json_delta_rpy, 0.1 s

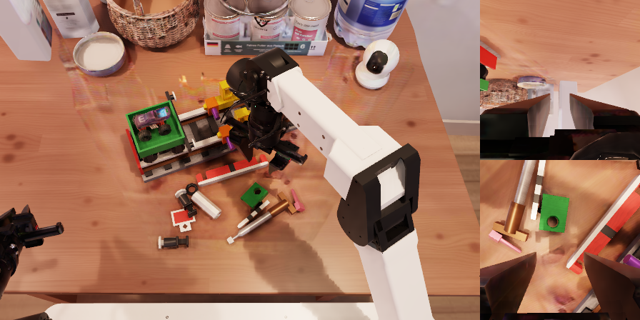R 344 -58 81, -17 -1 -99, 57 82 -11, 49. L 206 349 150, 79 19 -59, -24 97 -1, 21. Camera 3 -4 784, 45 -2 -90, 2 -100 3

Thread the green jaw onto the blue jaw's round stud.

{"right": {"position": {"x": -1.6, "y": 0.5, "z": -2.3}, "rotation": {"roll": -1.0, "pitch": 0.4, "yaw": -1.5}, "grip": 0.57}, "left": {"grip": 0.23}}
